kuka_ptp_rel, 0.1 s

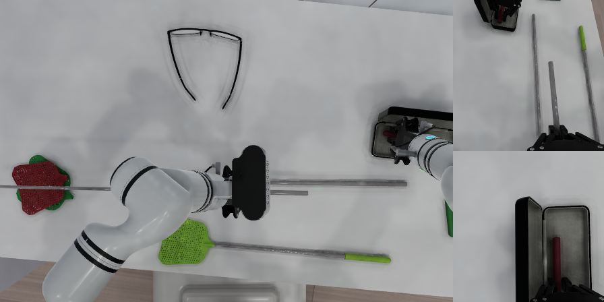R joints 56 88 -151 -31 -87 -50 -77, 444 -319 19, 17 -1 -98, -98 11 -17, 16. L joints -69 -112 113 40 107 76 -125, 339 -15 90, -15 -35 -93, -99 1 15, 9. Camera 454 -5 860, -5 2 -100, 1 -100 -2

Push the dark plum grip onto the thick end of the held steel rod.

R: PTP_REL {A1 0.03, A2 0.27, A3 0.12, A4 0.61, A5 0.12, A6 0.05, A7 -0.46}
R: GRIP(15.6)
L: GRIP(0.0)
